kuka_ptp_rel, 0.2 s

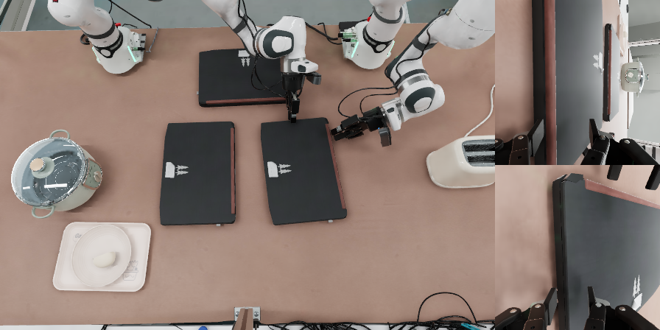R joints 83 57 -8 -78 -52 133 23, 298 187 35, 70 4 -71, 71 7 70, 39. L joints 15 23 -12 -151 -94 122 86, 380 339 54, 20 -88 -43, 2 -43 90, 57. Camera 854 30 1052, -34 -1 -94, 1 100 -2

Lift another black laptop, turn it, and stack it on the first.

R: PTP_REL {A1 0.30, A2 -0.02, A3 -0.41, A4 -0.18, A5 0.12, A6 0.23, A7 0.16}
R: GRIP(39.8)
L: PTP_REL {A1 0.13, A2 0.07, A3 0.00, A4 -0.03, A5 -0.04, A6 -0.23, A7 0.28}
L: GRIP(56.9)
